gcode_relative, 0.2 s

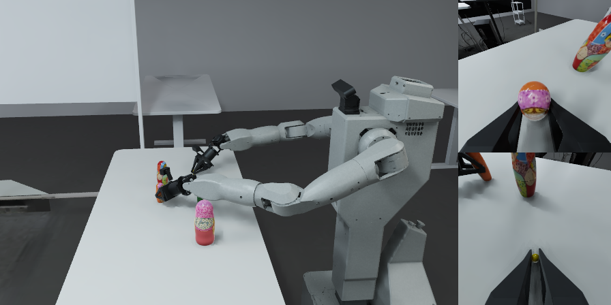R 742 -401 19, 69 40 -61, 50 -87 0, 12. L 895 -102 39, 68 -56 -47, -64 -77 0, 39. Base. Camera 734 1764 911, -8 -94 -34, -100 8 0

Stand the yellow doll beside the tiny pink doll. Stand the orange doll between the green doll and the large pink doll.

T1 G91 G1 X0.0 Y0.7 Z0.7 A0.0 B-0.1 C0.1 S1.8
T2 G91 G1 X0.0 Y-0.7 Z3.2 A-0.1 B-0.2 C0.0 S28.4
